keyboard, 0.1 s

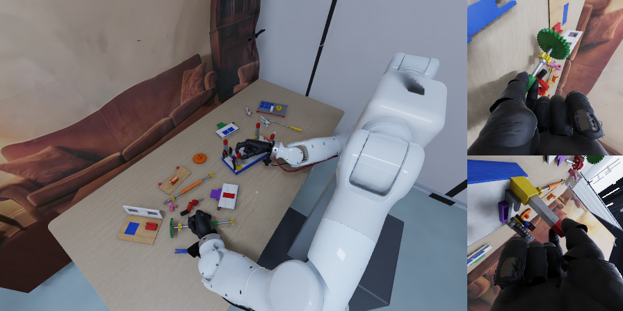R 24 719 639, -81 0 -59, 59 -2 -81, 20, tips 10 -134 187, 7 -162 189, -6 -136 119, 4 -135 105, 26 -135 103. L -157 813 348, -39 90 19, -13 -26 96, 13, tips 22 141 187, 22 165 183, -2 143 106, 14 142 90, 39 133 86. Camera 843, 0 75 67, 100 0 0

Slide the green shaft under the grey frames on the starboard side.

R> d3 r2 w5 z6 L> d1 r7 w3 x13
